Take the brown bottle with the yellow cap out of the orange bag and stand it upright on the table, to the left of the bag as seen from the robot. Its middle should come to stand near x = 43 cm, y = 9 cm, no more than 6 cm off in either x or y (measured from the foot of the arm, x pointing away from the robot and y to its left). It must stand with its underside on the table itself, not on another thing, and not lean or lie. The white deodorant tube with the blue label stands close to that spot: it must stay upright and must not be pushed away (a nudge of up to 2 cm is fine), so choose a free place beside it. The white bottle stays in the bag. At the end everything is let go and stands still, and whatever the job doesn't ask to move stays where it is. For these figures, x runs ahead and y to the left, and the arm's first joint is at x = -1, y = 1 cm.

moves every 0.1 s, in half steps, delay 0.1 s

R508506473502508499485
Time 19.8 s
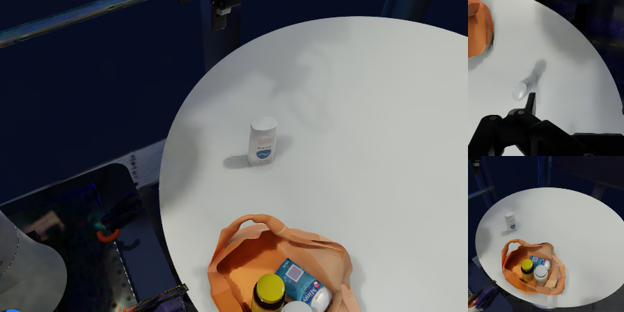C556 R485615385495598482440511579089e412511312

R517514445501518497485
R515512454503512497487
R511510460503512497500
R512510451503520497500
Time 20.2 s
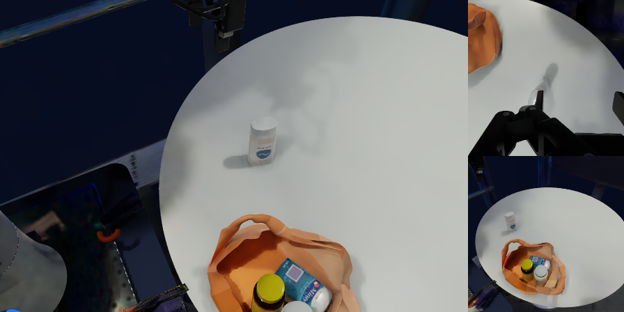C556 R488617376495598484448511585074e409510309

R521516428504524498500
R512512458504514498500
R508510464501512497500
R513512451503518497500
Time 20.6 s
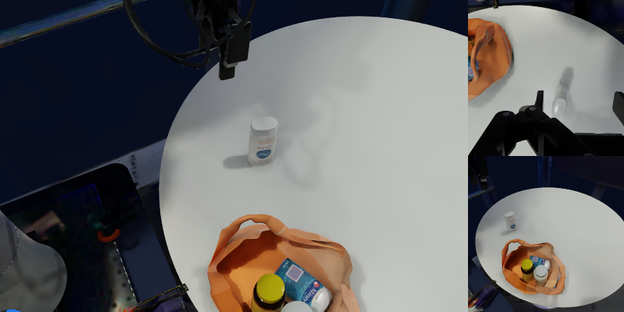C556 R491619366494599486460511591074e406511306

R523516427503522497500
R513510455503514497500
R510510463501512497500
R515512450501520497500
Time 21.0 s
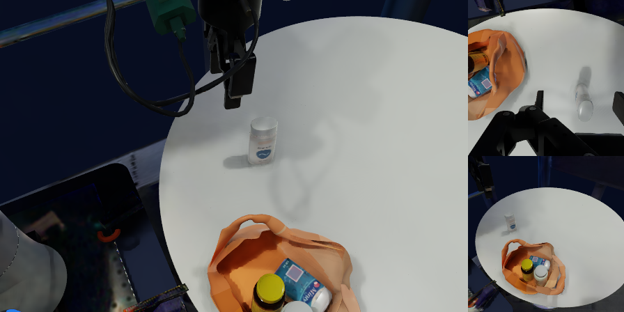C556 R494622355494599488473510596074e404511304

R523518427503524497500
R515510454503512497500
R509510461501512497500
R515514450501520497500
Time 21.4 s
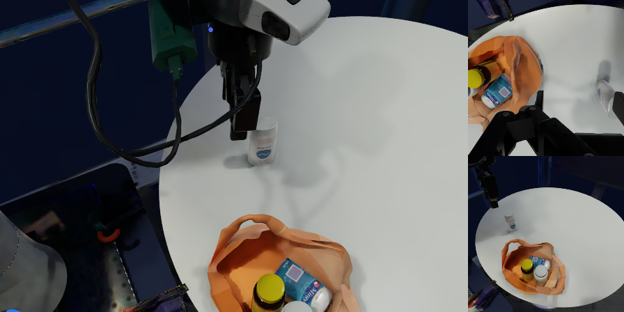C556 R498624344494599491486508599074e402511303

R524522429503522497500
R514514457501512497500
R512512462501512497500
R515514450500520496500
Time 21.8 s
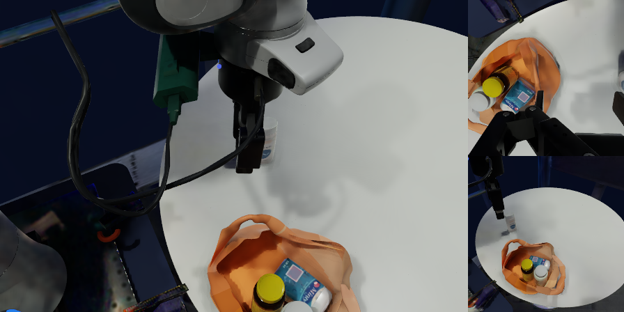C556 R501628334494600493499507600074e402511302

R523524427502522495500
R512516458501512497500
R513516464501514497500
R516520452501520497500
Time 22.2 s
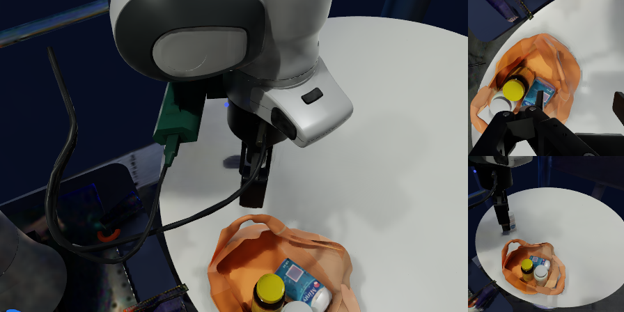C556 R504631323496600495513506599074e403511302

R522530430503522497500
R514522457501512497500
R513520464501512497500
R515524459501518497500
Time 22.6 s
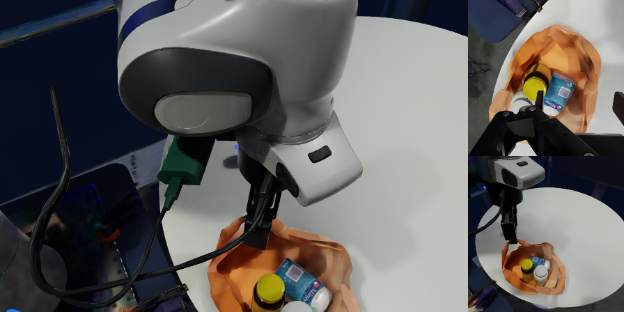C556 R507636313497600497526504597074e407510302

R517532445503518497500
R513526459501514497500
R509520474501512497500
R506518480502512499500
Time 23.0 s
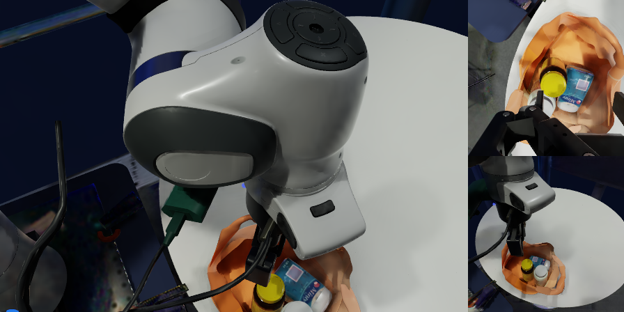C556 R510641304499600499538502593074e412510302

R507520482502510499500
R507514486502508499500
R506510489499508498500
R504510489500506500500
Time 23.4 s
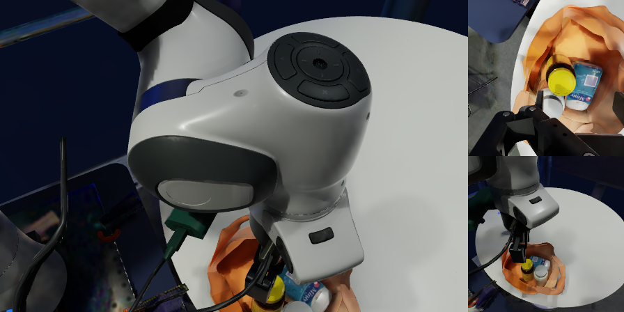C556 R511644300499600500544501590074e415510302

R504510489500506500500
R504510489501506497500
R504508489501506497500
R502506495
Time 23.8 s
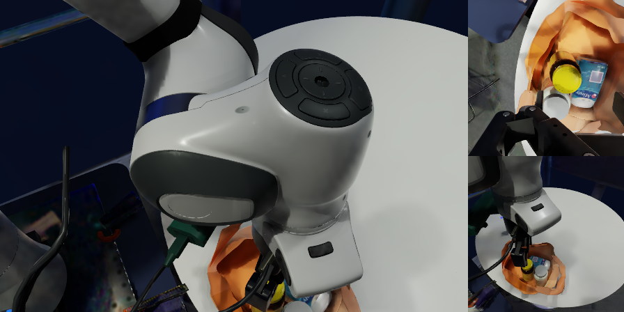C556 R512646298500600500548500588074e417510302

R501504497
hold
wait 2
R499526498
R497550497
